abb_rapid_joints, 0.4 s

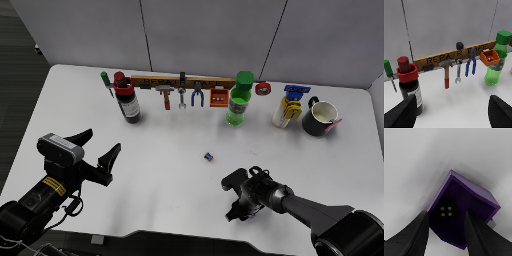R joints 40 105 -46 -2 38 2, 212 -137 33, -1 -1 -100, 62 -79 0, 32. L joints -23 38 -36 3 21 -3, 244 217 342, 88 -33 -34, -35 -94 0, 68. Camera -4 -7 938, 46 5 -89, 12 -99 0
T_ROB_R: MoveAbsJ [39.7,105.2,-46.0,-2.1,38.4,1.8], vmax, fine, tool0;
T_ROB_R: g_MoveTo 32.2;
T_ROB_L: MoveAbsJ [-22.6,37.5,-35.7,2.7,21.3,-2.7], vmax, fine, tool0;
T_ROB_L: g_MoveTo 67.9;

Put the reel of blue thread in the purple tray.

T_ROB_R: MoveAbsJ [39.8,104.7,-47.0,-2.5,40.1,2.3], vmax, fine, tool0;
T_ROB_R: g_MoveTo 29.5;
T_ROB_L: g_MoveTo 68.4;
